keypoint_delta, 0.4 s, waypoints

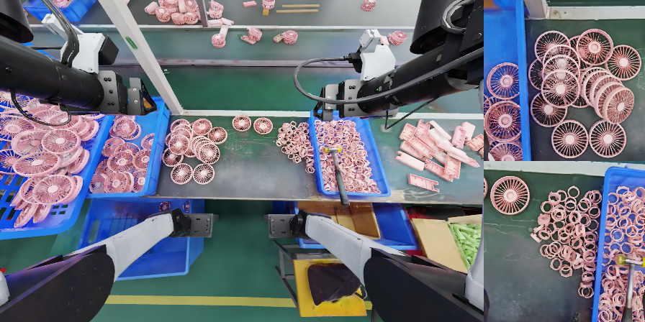R 234 268 232, -3 89 45, 100 0 6, 98. L -259 249 230, 0 88 48, 100 0 -1, 98. Camera 554, 0 94 35, 100 0 0

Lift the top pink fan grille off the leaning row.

R401575565471494469456493541
